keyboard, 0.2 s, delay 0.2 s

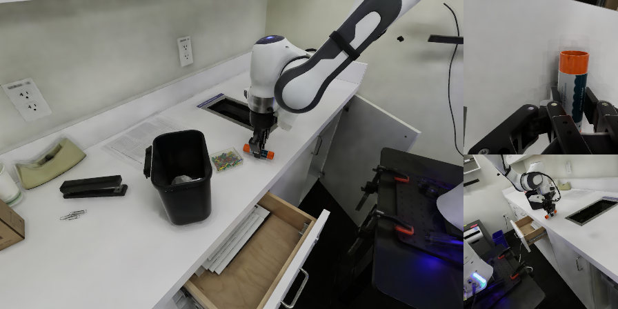R 86 483 575, 0 100 0, -46 0 -89, 27. Camera 502, -1 65 76, 100 1 0

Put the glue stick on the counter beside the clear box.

> z23
